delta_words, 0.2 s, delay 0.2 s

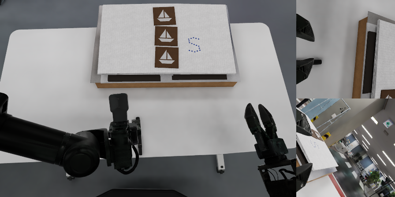R 342 681 240, -19 0 98, 80 57 16, 59. L -70 772 206, -4 87 49, 100 -1 9, 38. Camera 867, 1 93 36, 100 -1 0

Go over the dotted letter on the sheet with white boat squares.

R right 0 tipaway 0 open 1 L left 79 up 50 away 2 tipaway 7 open 22
